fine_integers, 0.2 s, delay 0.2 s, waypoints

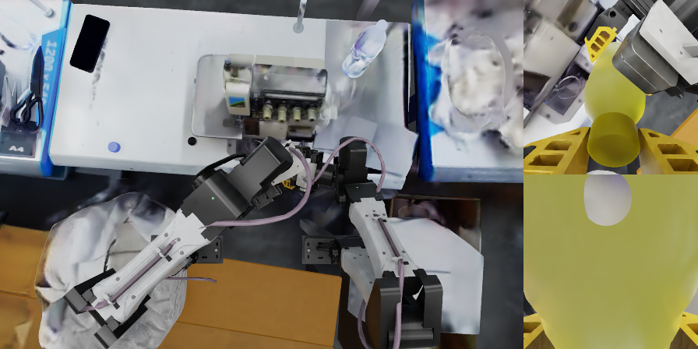R 233 -61 404, 22 88 -43, 96 -12 26, 58. L 206 -18 524, 22 -32 -92, -85 -53 -2, 30. Camera 161 -9 1166, 7 1 -100, 0 -100 -1
23335,-6112,40429,-15827,-16443,-12607,5825,20587,-1834,52382,25499,-14279,5265,3006

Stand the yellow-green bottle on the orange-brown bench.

23350,-6026,40422,-15724,-16456,-12687,1800,20583,-1969,51904,25257,-15060,5164,0
